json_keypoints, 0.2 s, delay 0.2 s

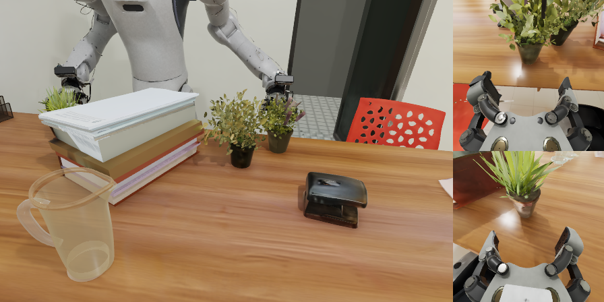R 204 -257 67, 88 36 -29, 38 -92 0, 121. L 85 511 72, 95 10 -30, 11 -99 0, 121. Camera 1110 466 498, -86 -12 -50, -16 99 4
{"right": {"points": [97.7, -300.5, 102.2, 177.0, -192.0, 66.8, 230.6, -322.0, 67.4]}, "left": {"points": [-29.3, 498.8, 108.3, 92.1, 441.4, 72.2, 77.0, 581.2, 72.8]}}

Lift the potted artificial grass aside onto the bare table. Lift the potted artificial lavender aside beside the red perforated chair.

{"right": {"points": [92.5, -294.8, 98.0, 172.1, -186.3, 62.8, 225.3, -316.4, 62.7]}, "left": {"points": [-32.8, 498.1, 96.8, 88.8, 440.7, 61.4, 73.6, 580.4, 61.4]}}
